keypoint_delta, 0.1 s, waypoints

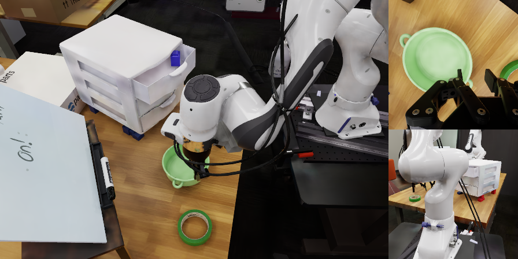R 3 682 451, -4 99 11, 33 11 -94, 43. Camera 789, 0 74 67, 100 0 0

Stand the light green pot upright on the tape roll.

R494507496500500505503502496
